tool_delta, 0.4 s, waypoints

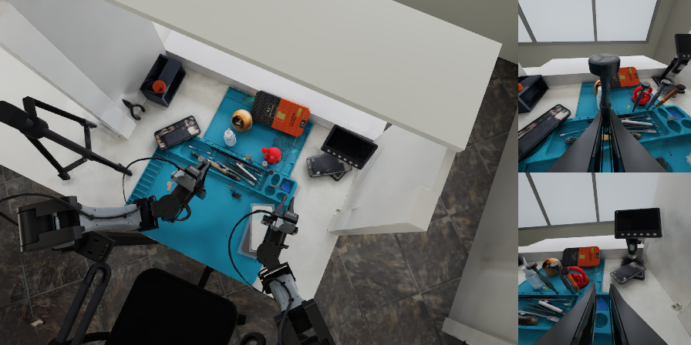R 89 968 112, 35 9 93, 93 7 -35, 19. L -152 960 216, 54 17 82, 84 -2 -55, 10. Camera 1098, 0 98 20, 100 0 0

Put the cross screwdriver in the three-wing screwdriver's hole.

R494549475508492495499 L492541520506500499490
